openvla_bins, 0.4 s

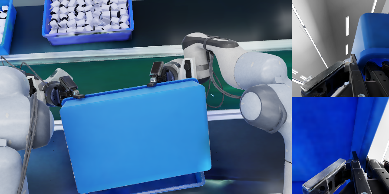R 18 -30 861, -37 26 -89, -11 -97 -23, 12. L -191 6 839, 68 9 -73, 10 97 22, 12. Camera 1081, 0 -44 -90

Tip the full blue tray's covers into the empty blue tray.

128 128 128 128 128 128 0 128 128 128 128 128 128 0
